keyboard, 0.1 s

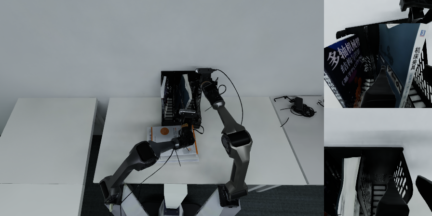R 213 763 692, 1 58 81, 100 -1 -1, 41. L 117 829 560, 4 3 100, 99 14 -4, 65. Camera 1021, -2 83 55, 100 3 0

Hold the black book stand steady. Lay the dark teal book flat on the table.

R> f2 w2 x1 L> a1 f1 w9 q1 x5
